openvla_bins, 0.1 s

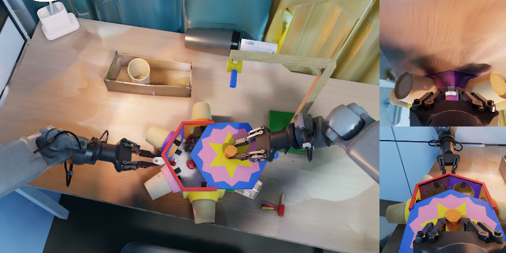R 114 69 1030, -80 25 55, -1 -91 41, 30. L -97 99 1093, 86 20 46, 0 -91 41, 22. Camera 1089, 0 -41 -91

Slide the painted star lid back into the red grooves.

119 128 128 128 128 128 0 128 128 128 128 128 128 0
